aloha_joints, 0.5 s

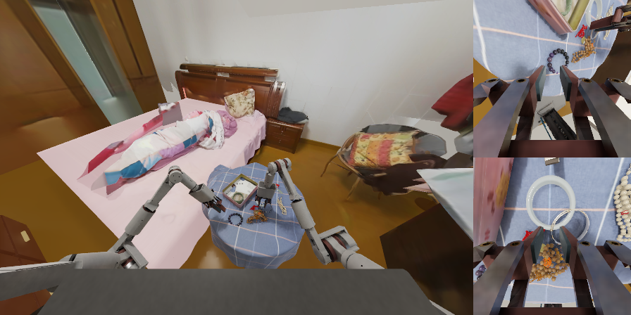R joints 132 -94 -108 -78 11 117 34, 523 -145 30, 2 2 -100, -22 -98 -2, 26. L joints -106 -86 127 -114 -44 101 -45, 462 85 91, -10 -55 -83, -14 -82 56, 23. Torso joints 484. Base. Camera 113 0 752, 76 0 -65, 0 -100 -1
[-1.854, -1.494, 2.211, -1.982, -0.768, 1.768, -0.782, 0.29, 2.302, -1.645, -1.894, -1.355, 0.194, 2.041, 0.601, 0.33, 0.484, 0.000, 0.000, 0.000]

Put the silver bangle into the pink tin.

[-1.854, -1.494, 2.211, -1.982, -0.768, 1.768, -0.782, 0.30, 2.315, -1.607, -1.869, -1.439, 0.211, 2.144, 0.587, 0.35, 0.484, 0.000, 0.000, 0.002]
